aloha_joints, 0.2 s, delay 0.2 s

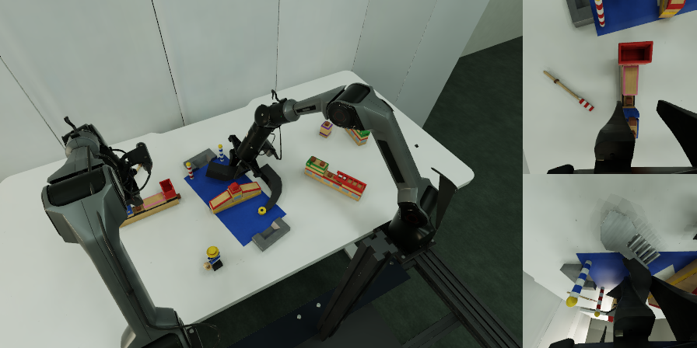R joints 25 132 -91 35 39 83, 418 -26 37, 10 47 -87, -99 -7 -15, 33. L joints 1 122 -93 -11 64 95, 425 268 105, 0 -18 -98, -100 0 0, 57. Camera -179 207 804, 55 -30 -78, -48 -88 0
[0.011, 2.137, -1.622, -0.196, 1.125, 1.666, 0.58, 0.436, 2.308, -1.583, 0.609, 0.689, 1.444, 0.33]

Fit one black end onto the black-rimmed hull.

[0.011, 2.137, -1.621, -0.196, 1.124, 1.667, 0.58, 0.434, 2.289, -1.581, 0.596, 0.688, 1.443, 0.00]
